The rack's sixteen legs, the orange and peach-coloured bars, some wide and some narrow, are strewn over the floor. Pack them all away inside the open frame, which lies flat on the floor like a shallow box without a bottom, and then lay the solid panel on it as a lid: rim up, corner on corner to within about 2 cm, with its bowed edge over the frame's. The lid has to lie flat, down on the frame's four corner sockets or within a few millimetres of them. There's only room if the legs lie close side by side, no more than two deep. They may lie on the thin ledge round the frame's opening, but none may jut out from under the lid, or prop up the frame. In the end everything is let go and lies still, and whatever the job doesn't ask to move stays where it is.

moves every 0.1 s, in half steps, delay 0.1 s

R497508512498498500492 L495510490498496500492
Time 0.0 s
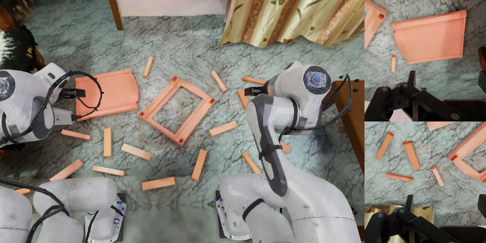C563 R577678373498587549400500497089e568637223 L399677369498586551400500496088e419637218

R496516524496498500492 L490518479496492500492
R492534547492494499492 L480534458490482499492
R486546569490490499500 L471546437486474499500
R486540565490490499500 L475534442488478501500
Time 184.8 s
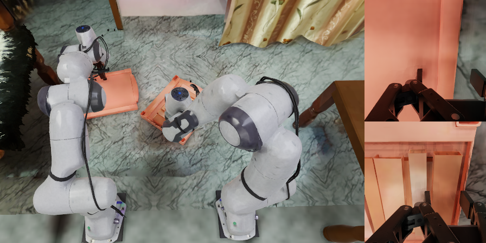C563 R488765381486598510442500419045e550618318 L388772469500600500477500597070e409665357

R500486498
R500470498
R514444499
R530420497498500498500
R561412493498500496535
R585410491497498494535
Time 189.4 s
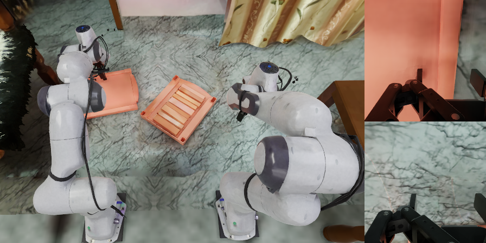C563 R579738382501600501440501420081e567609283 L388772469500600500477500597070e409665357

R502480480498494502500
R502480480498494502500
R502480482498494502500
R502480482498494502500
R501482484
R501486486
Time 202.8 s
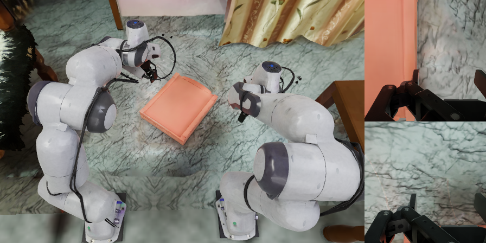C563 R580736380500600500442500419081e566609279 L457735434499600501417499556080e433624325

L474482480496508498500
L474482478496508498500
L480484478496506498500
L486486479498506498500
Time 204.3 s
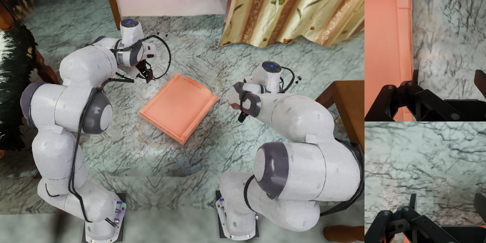C563 R580736380500600500442500419081e566609279 L453733432500600501419499558080e431622323

L505498494
L506502497
L506502497
L506502499
L506502499
L506500499
L506500499
L506500499
L506500499
L506500499
L506500499
L506500501
L506500501
L506500501
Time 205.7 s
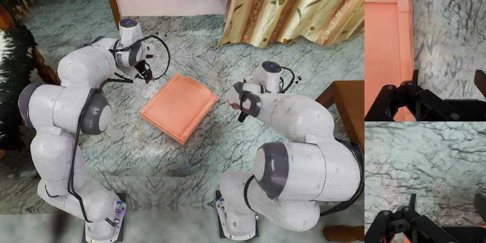C563 R580736380500600500442500419081e566609279 L452733431500600500419499559080e430622322

L506500501
L504500502
L504500502
hold
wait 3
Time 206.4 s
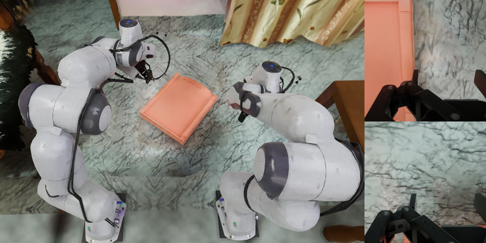C563 R580736380500600500442500419081e566609279 L453733431500600500419500559080e430622322

hold
hold
hold
hold
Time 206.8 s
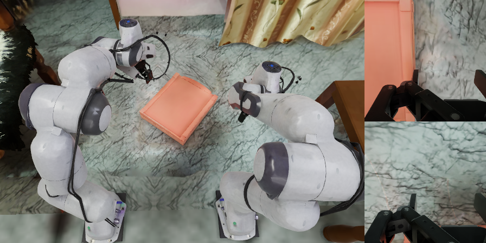C563 R580736380500600500442500419081e566609279 L453733431501600500419500559080e431622322

hold
hold
hold
hold
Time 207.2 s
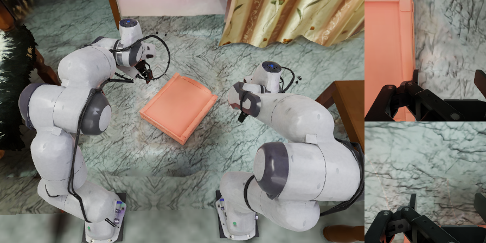C563 R580736380500600500442500419081e566609279 L453733431501600500419500559080e431622322

done
